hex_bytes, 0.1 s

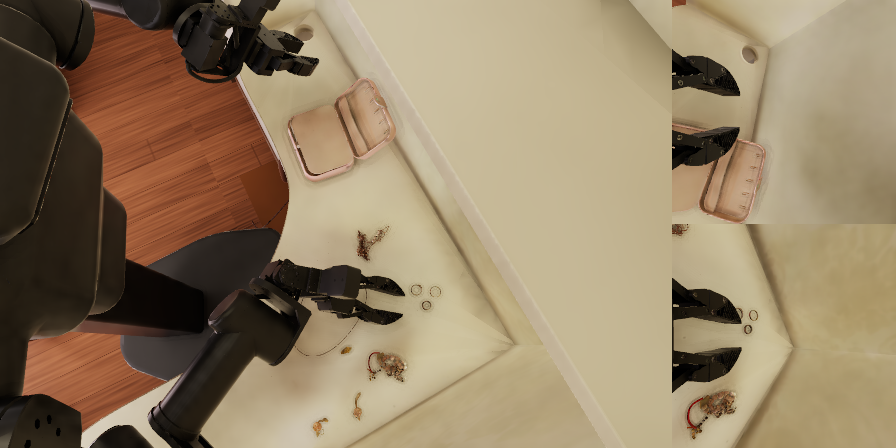R 115 827 83, 86 50 -13, -15 0 -99, 33. L -63 712 564, 56 70 44, 62 0 -78, 44. Camera 876, 0 96 28, 100 0 0

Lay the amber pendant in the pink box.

79F8DE72C7D87FF820AD580080080080080080095F
